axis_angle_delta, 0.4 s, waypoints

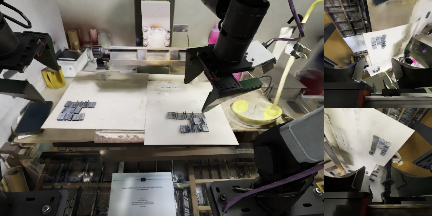R 198 -135 113, 23 4 -97, -94 -26 -23, 86. L 228 198 122, 38 3 -93, 92 -11 37, 86. Camera -162 -10 347, 79 -10 -61, -9 -100 4

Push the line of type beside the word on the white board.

right position: 0.7 0.8 0.8; rotation: 0.72 -0.62 0.33 3.4; gripper: 8.7
left position: 0.0 0.0 0.0; gripper: 8.7
